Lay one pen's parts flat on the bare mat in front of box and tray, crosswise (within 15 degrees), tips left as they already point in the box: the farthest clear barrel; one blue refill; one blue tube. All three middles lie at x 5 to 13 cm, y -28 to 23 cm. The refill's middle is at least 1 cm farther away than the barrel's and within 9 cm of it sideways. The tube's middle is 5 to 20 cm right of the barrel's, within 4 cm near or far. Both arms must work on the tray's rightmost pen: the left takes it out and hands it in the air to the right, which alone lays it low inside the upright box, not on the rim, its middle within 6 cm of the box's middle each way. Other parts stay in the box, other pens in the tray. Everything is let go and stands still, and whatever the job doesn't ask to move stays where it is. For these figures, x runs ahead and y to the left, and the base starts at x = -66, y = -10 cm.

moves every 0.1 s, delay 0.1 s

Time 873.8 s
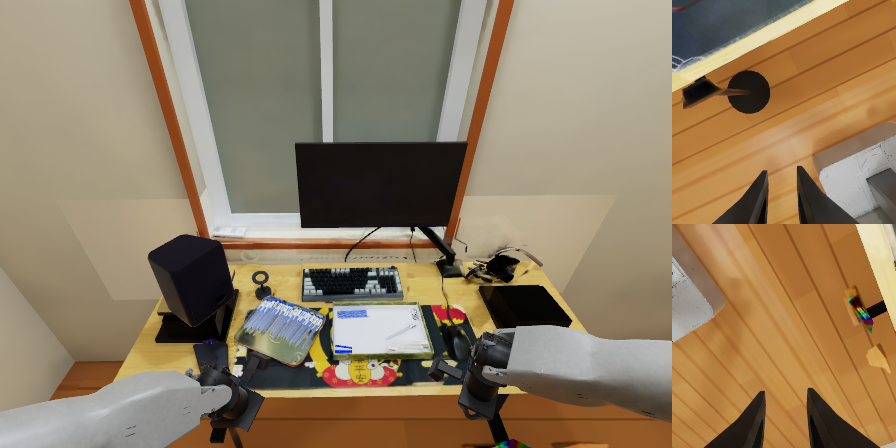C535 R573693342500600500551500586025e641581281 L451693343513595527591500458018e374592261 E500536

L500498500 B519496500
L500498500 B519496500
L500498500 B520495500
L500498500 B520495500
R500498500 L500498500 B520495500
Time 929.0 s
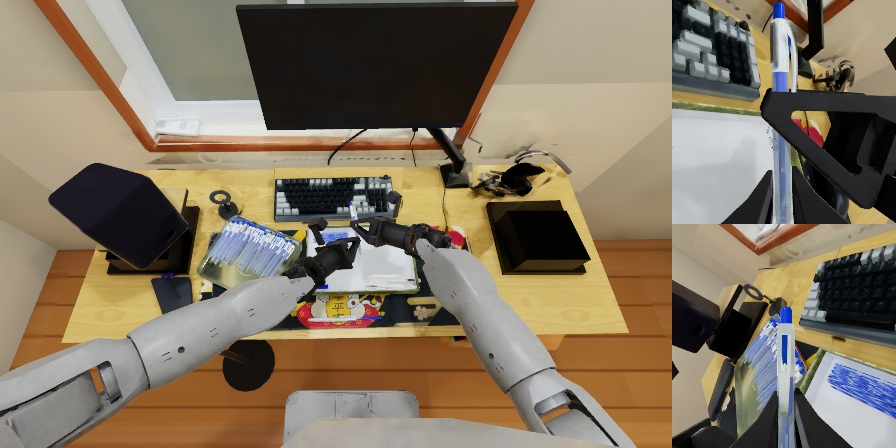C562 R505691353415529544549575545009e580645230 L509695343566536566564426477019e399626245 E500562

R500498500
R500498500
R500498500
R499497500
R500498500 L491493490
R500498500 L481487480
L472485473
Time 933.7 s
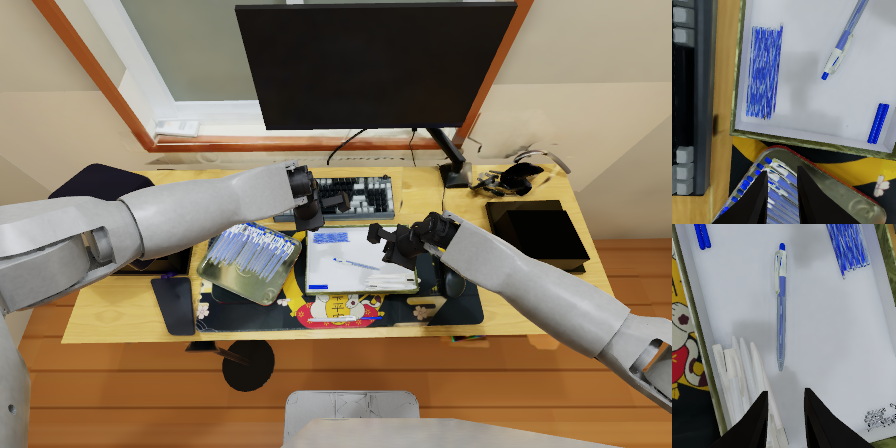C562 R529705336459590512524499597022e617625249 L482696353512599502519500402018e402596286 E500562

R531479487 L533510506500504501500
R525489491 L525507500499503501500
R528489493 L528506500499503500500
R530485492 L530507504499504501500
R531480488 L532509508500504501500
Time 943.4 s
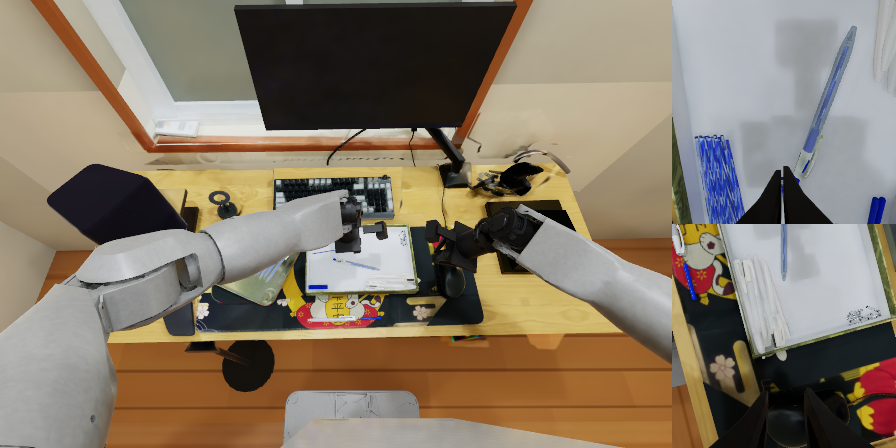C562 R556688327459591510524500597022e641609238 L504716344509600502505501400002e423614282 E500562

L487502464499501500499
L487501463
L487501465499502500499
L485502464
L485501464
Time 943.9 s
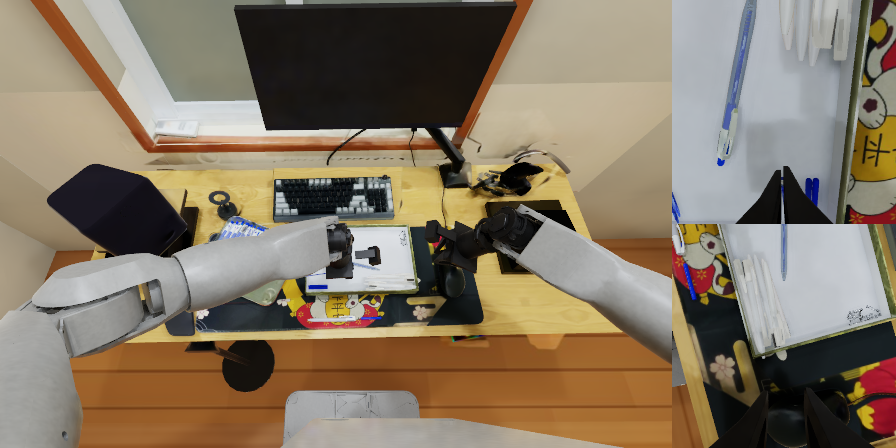C562 R556688327459591510524500597022e641609238 L498716328510600501504500400002e411615274 E500562

L487500465
L487503464499501501499
L487505463500502501499
L488504466
L490518476
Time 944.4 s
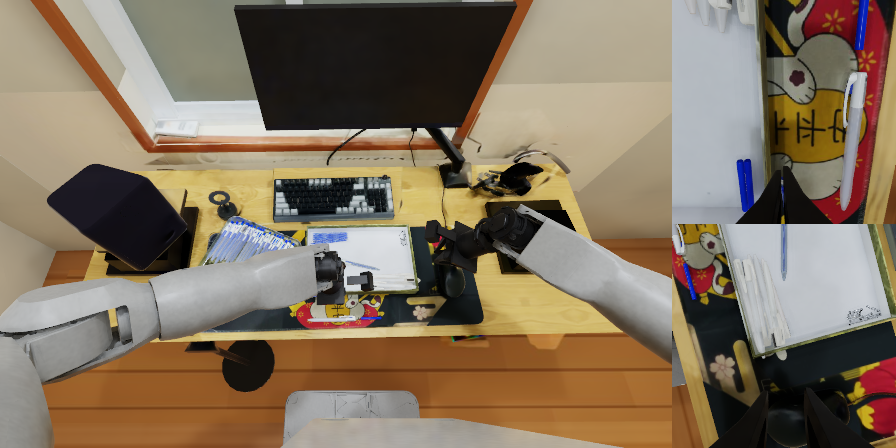C562 R556688327459591510524500597022e641609238 L493718312509600501502501400002e402616266 E500562

L493531487
L497526495
L502515495
L505508497
L504506500
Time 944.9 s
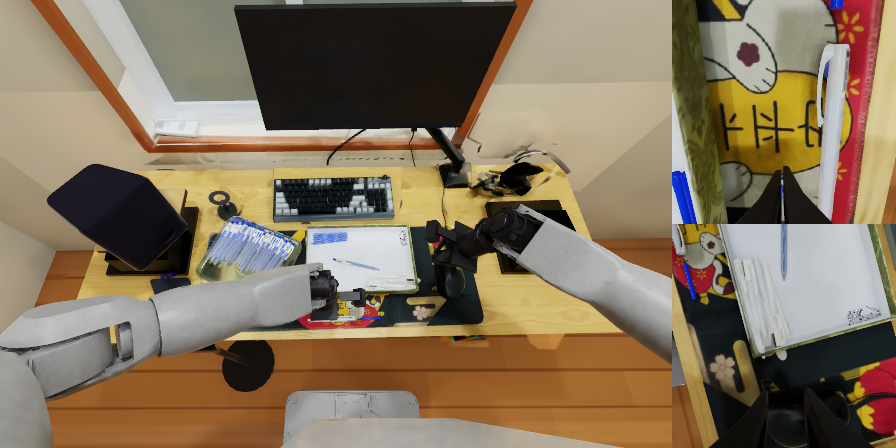C562 R556688327459591510524500597022e641609238 L490728306508600500502500400002e402619262 E500562

L502506500
L501503499500501499514
L501501499500501499511
L501500499500500500508e502502496
Le501502496
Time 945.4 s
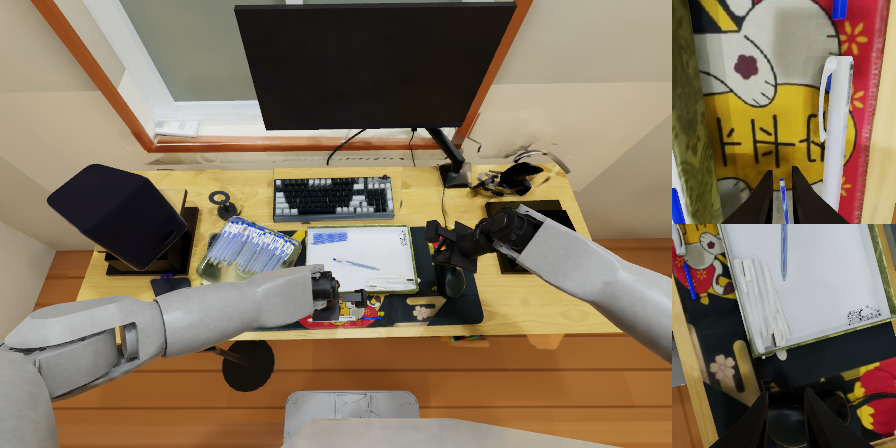C562 R556688327459591510524500597022e641609238 L491729306509600500502500400012e403620261 E500562

L501500497
L501499497
L494479500500500499500
L486459501500499497500
L466454504500496495500
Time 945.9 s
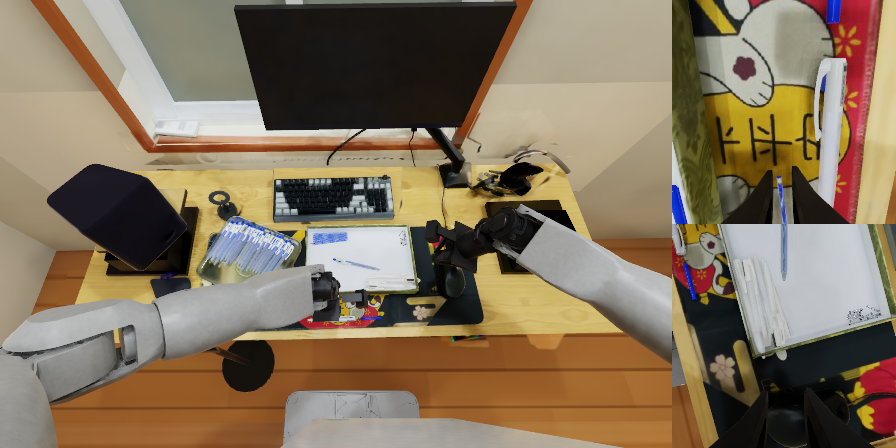C562 R556688327459591510524500597022e641609238 L491726304511599499501499400012e401619260 E500562

L446461513502493495500
L437465516503493495500
L438466509501493494500
L442464506501494493500
L442464506501494493500e458462469
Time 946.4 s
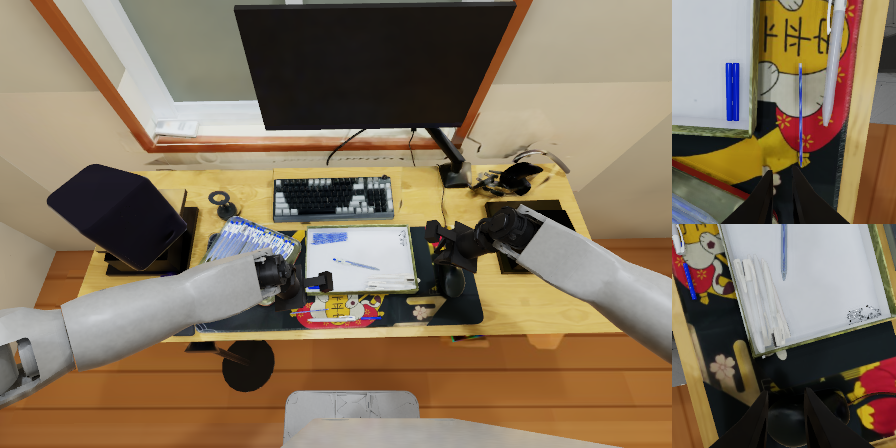C562 R556688327459591510524500597022e641609238 L470708310521598503510500401012e380606252 E500562

L441465504501494493500e460461468
L439466503500493494500
L458478500500496497500
L480490500
L499497500
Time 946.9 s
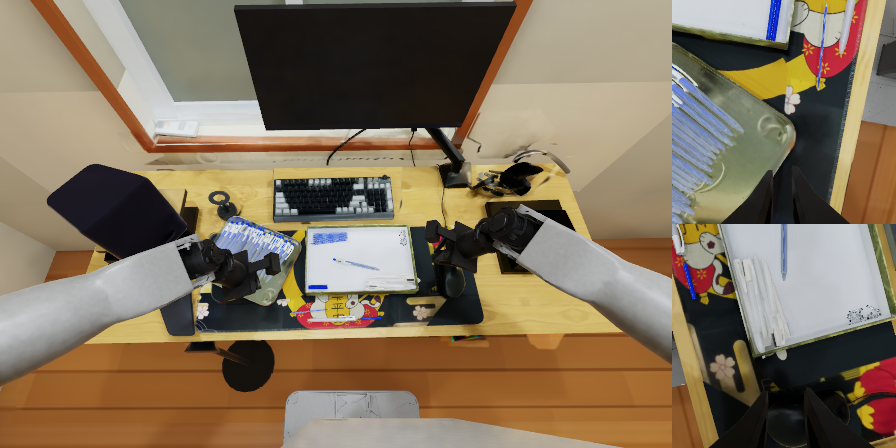C562 R556688327459591510524500597022e641609238 L447695313529595506520500402012e365591241 E500562

L507498498
L503498498
L501498499
L501498499
L500498499
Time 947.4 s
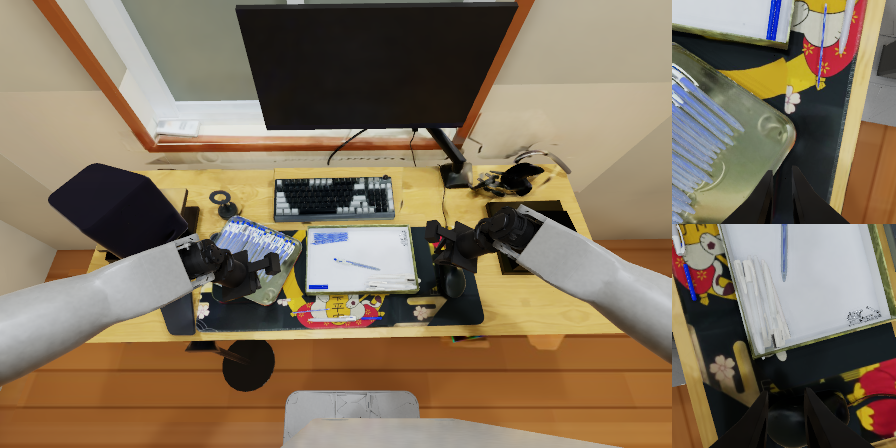C562 R556688327459591510524500597022e641609238 L448695312530595506519500402012e365591240 E500562

L500497500
L500498500
hold
hold
L499498500
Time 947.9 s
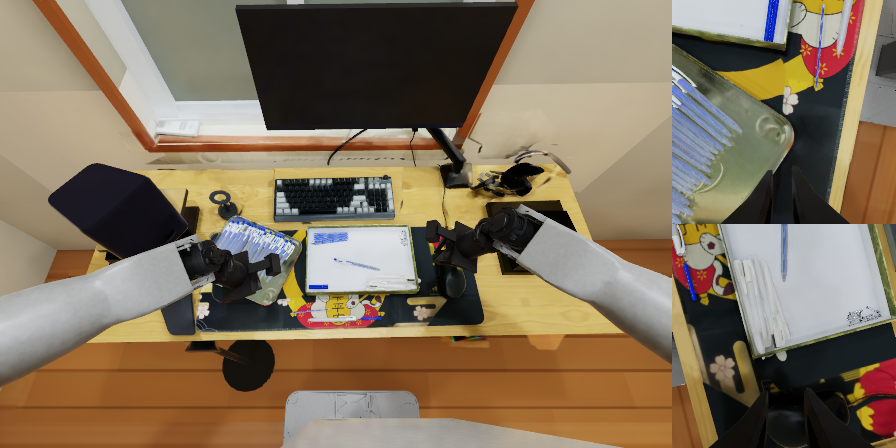C562 R556688327459591510524500597022e641609238 L448695312530595506519500402012e365591240 E500562

L500498500
hold
L500498500
hold
hold
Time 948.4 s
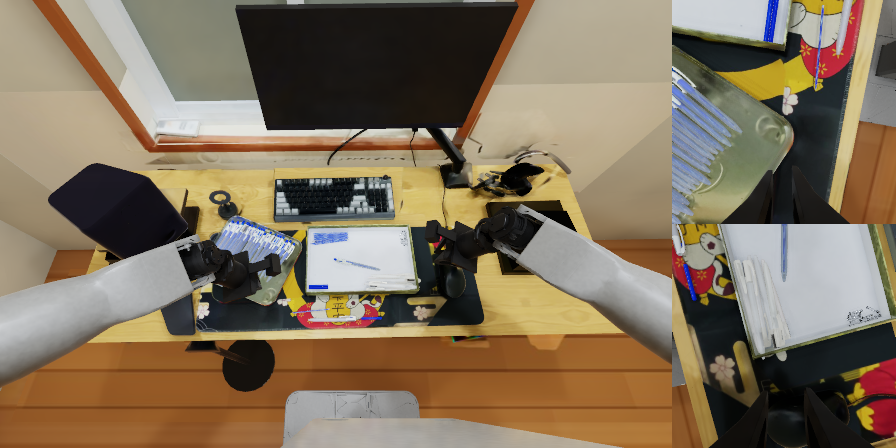C562 R556688327459591510524500597022e641609238 L448695312530595506519500402012e365591240 E500562

hold
hold
hold
hold
hold
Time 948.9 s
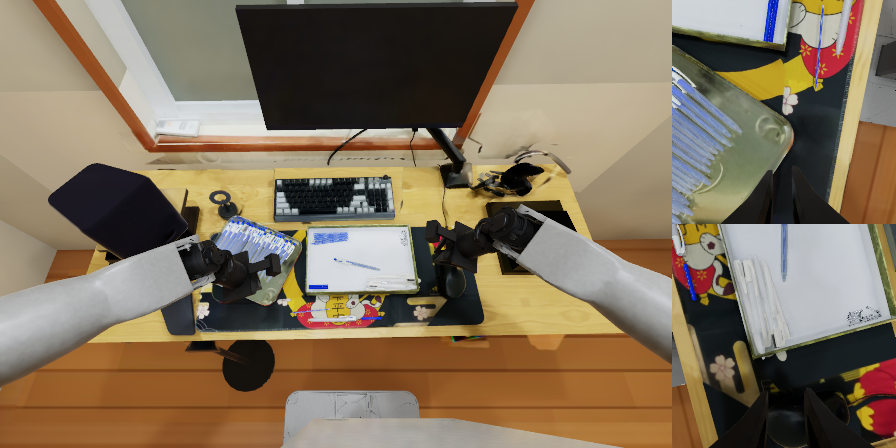C562 R556688327459591510524500597022e641609238 L448695312530595506519500402012e365591240 E500562

done
